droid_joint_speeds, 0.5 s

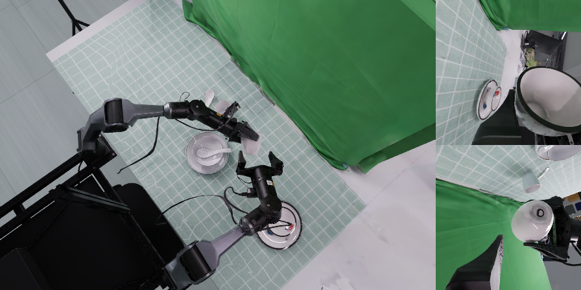R joints -5 105 -86 58 57 107, 446 -151 255, 42 76 -51, -79 57 21, 98. L joints -30 121 -98 -84 30 3, 477 -89 222, 46 -84 -30, 18 -24 95, 75. Camera 195 -275 1318, 16 21 -97, 79 -61 0

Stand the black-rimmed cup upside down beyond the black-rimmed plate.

[0.12, 0.11, -0.05, 0.01, -0.11, 0.04, 0.00, 0.00, 0.00, -0.01, 0.01, 0.01, -0.01, 0.65]
